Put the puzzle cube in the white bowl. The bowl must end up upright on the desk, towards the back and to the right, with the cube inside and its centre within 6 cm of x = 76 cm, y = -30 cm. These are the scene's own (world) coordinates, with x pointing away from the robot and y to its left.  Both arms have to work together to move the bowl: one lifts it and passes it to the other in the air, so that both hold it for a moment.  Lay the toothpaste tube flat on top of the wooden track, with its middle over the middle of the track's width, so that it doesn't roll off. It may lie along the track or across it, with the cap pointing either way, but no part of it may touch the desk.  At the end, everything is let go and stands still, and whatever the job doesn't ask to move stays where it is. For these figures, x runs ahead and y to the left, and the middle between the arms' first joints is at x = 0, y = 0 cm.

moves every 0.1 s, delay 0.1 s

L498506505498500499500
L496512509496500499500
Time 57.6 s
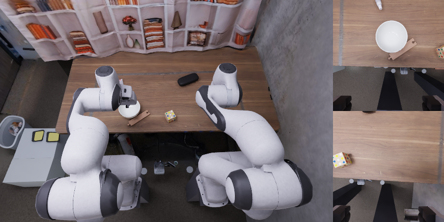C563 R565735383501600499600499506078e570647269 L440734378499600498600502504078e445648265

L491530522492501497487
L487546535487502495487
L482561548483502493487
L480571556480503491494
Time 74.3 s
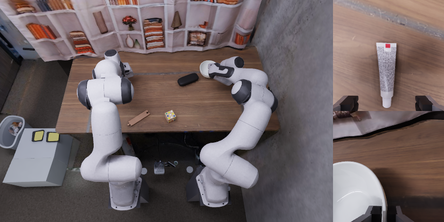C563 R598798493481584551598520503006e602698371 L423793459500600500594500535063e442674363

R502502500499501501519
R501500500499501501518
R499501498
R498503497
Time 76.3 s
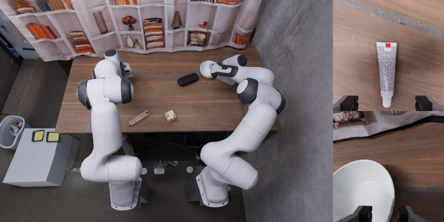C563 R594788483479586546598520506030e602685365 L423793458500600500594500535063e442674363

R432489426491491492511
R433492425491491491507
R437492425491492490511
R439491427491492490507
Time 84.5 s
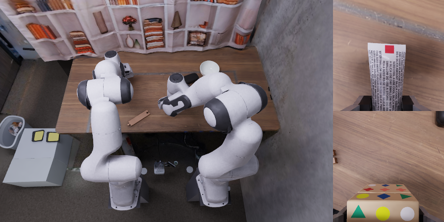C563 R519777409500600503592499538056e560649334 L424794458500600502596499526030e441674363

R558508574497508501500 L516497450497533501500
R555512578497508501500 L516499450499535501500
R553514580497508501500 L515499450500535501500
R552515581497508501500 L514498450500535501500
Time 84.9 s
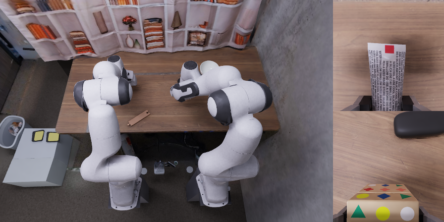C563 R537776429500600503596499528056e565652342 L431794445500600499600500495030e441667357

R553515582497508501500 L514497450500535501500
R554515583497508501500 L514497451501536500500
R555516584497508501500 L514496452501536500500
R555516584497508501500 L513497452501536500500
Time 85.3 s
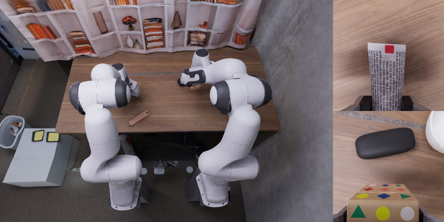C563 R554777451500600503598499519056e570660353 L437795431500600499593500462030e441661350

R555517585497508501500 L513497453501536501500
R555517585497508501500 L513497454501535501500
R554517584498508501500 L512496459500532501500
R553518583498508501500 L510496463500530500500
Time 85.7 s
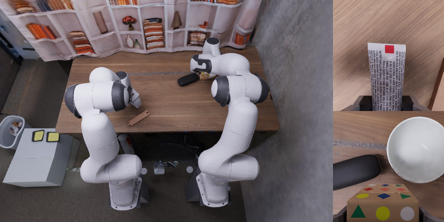C563 R571777473501600502600499509056e575673365 L442795417500600499575500434030e441656345

R541518569498506501500 L506496474501523500500
R530517556498504501500 L503496482501518500500
R515516538 L500497492501511501500
R506513525 L498497498501508501500
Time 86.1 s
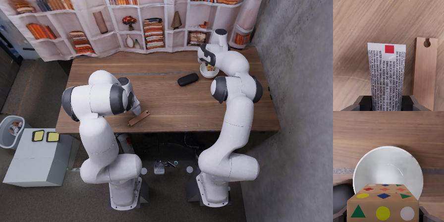C563 R583779488501600501600499502056e578687374 L445795409500600499562499422030e441653341

R500511516 L498498502501505501500
R498508511 L498498504501504500500
R497507508 L498499505500504500500
R497507507 L498499505500503500500
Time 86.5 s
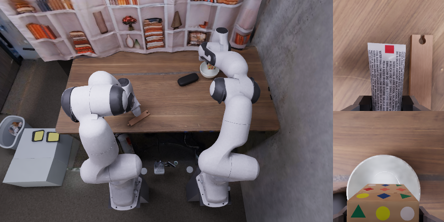C563 R583781491500600500600500502056e578693376 L445795408500600500560500420030e441653340

R498506507 L498499504
R500502507 L498499504
R502499505 L499500504
R502496503 L500500504
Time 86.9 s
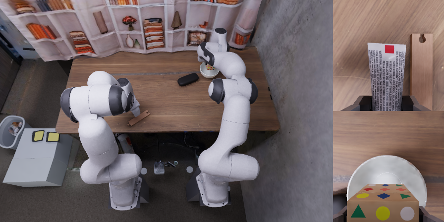C563 R582783492500600499600500503056e578696378 L444794409500600500559500419030e440653340

R502496501 L500501503
R501497499 L501501501
hold
R500500498 L500502499
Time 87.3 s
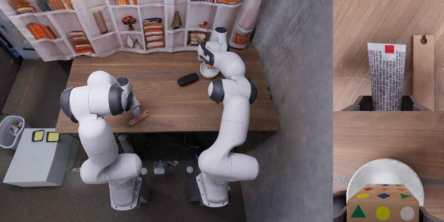C563 R583782493500600500600500503056e577697378 L445794410500600501559501419030e440653340

R500500498 L500502499
R500500498 L500502499
R500500498
R500500498
R500500498
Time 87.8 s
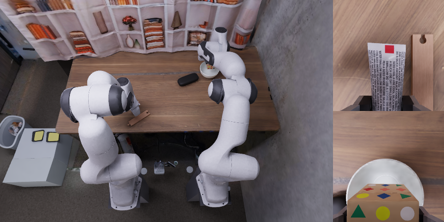C563 R583782493500600500600500503056e577697378 L445794409500600500559500419030e440653340

R500500498
R500500498
R500500498
hold
hold
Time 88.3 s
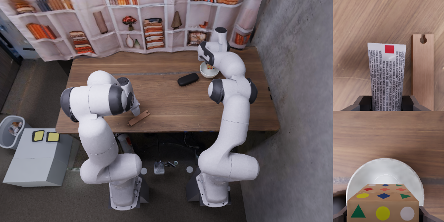C563 R583782493500600499600500503056e577696378 L445794409500600500559500419030e440653340

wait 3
R500510499 L510504490
R499522499 L520509480
R499526499 L524510477
R499529502 L528512473
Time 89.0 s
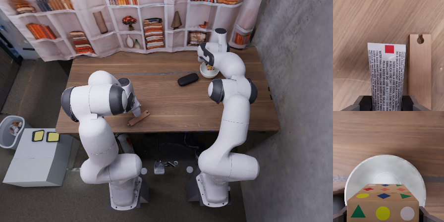C563 R582785491500600498600500503056e577697378 L448796407500600498558498419030e441653340

R500529505 L527511473
R500527507 L524510475503499500500
R500524508503500500500 L520508478503499500500
R500522508503500500500 L512510485503499500500
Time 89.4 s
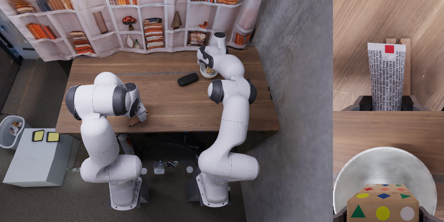C563 R583792490500600497600500503056e578699379 L456799400500600497558498418030e444654341

R500520509503500500500 L505511491503499500500
R500518509503500500500 L500513495503499500500
R500516510503500500500 L498513497503498500500
R500515510503500500500 L499513498503498500500
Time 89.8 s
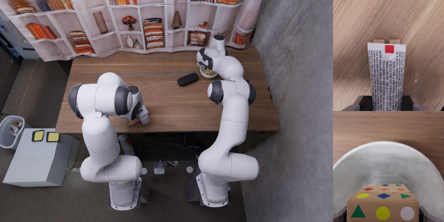C563 R583795489500600497600500503056e578701379 L457802398500600497558498418030e445655343

R500515510503500500500 L500512499503499500500
R500515511503500500500 L501511500503499500500
R500514511503500500500 L501510501503499500500
R500512511503500500500 L501507502503499500500
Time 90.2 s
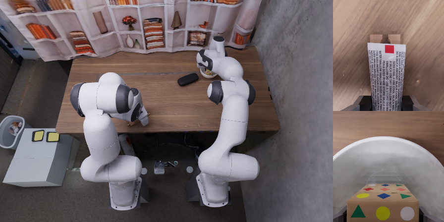C563 R583798489500600497600500503056e578702379 L457805397500600497558498418030e446657345

R500509512503500500500 L501504502503499500500
R500508512503500500500 L500502503503499500500
R500508512503500500500 L500501503503499500500
R500508512503500500500 L500501502503499500500
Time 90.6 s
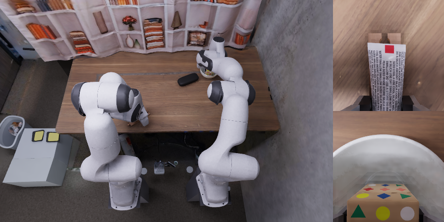C563 R583799489500600497600500503056e578703380 L457806398500600497558498418030e446658347

R500506511503500500500 L500501502503499500500
R500504509 L500501501503499500500
R500502506
R500501503 L501500498
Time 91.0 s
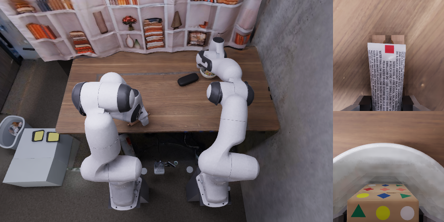C563 R582800492500600500600500503056e578705380 L457806399500600500558500419030e446658347

L500500497
L500499497
L499499498
hold
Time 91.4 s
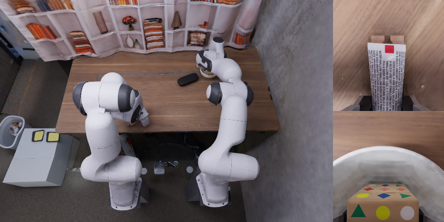C563 R582800492500600500600500503056e578706380 L457807398500600500558500419030e447658347

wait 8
R500500498500500500515 L500498500500500500520
R500500498500500500515 L500498500500500500520
R500500499500500500511 L500499500500500500513
R500497500
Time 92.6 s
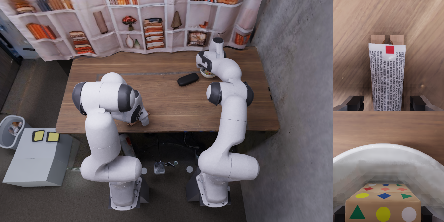C563 R582801492499600500600501503071e578706381 L457806398500600500558500419051e447658347

R501496500
R501495500
R500496500
R500496500
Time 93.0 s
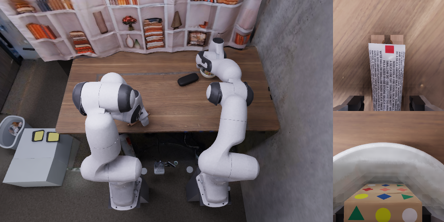C563 R582801492499600500600501503069e578706380 L457806398500600500558500419050e446658346

R500490499 L500494500
R500485499 L500488500
R500470499 L500472499
R500457497 L500458498
R499448494 L500446497
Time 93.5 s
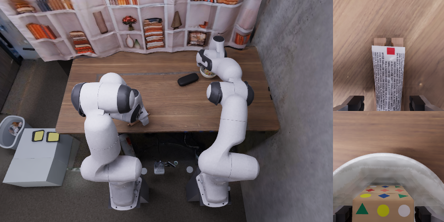C563 R583795494500600503600500503069e577703380 L458802399500600501559501419050e446655342

R499443492497500500500 L499439497
R499453490496500500500 L498448495
R499465489496500500500 L498460494
R499483489496500500500 L499477493
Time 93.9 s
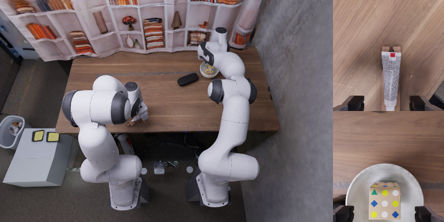C563 R583779495500600503600500503069e577696378 L457786400499600502560502420050e445648330

R499495490496500501500 L500490493497502500500
R499501491496500501500 L501497494497501499500
R499502492497500501500 L501500496497501499500
R500501493497500500500 L501500497497501499500
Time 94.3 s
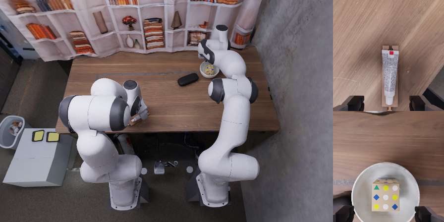C563 R582778494500600502600500503069e577694377 L457784399499600502560502420050e446646325

R500500493 L501500498498502499500
R500499494
R500498496
R500498497
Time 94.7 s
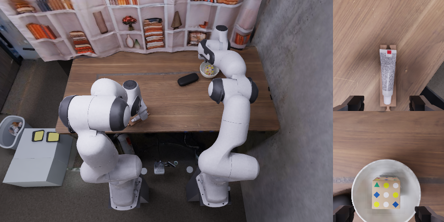C563 R582778492500600500600500503069e577694377 L457784398500600500559501419050e446646324

hold
hold
hold
hold
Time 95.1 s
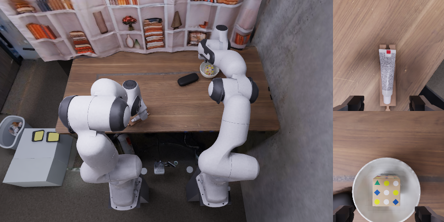C563 R582777492500600500600500503069e577693377 L457784398500600500558500419050e446645324

hold
hold
hold
hold
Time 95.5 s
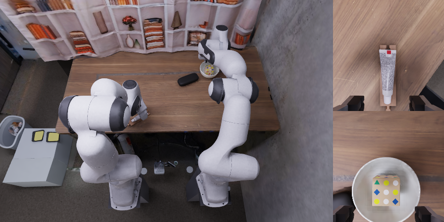C563 R582778492500600500600500503069e577693377 L457784398500600500558500419050e446645324

hold
hold
hold
hold
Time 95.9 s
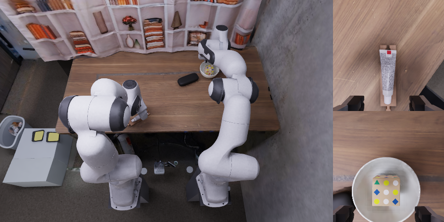C563 R582778492500600500600500503069e577693377 L457784398500600500558500419050e446645324

hold
hold
hold
hold
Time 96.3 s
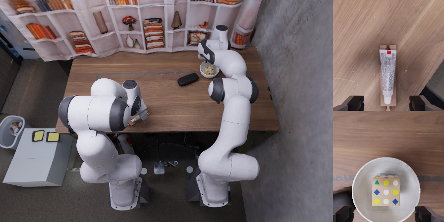C563 R582778492500600500600500503069e577693377 L457784398500600500558500419050e446645324

done
